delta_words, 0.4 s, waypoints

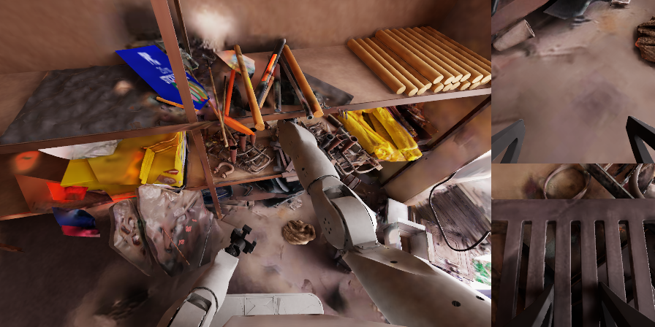R 235 728 676, 30 82 49, 90 -8 -42, 38. L 18 1092 296, 43 64 63, 83 -1 -56, 89. Base. Camera 1212, 0 82 57, 100 -1 0

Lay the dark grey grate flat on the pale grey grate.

R right 0 tipaway 0 close 38 L right 0 close 1 B500500500
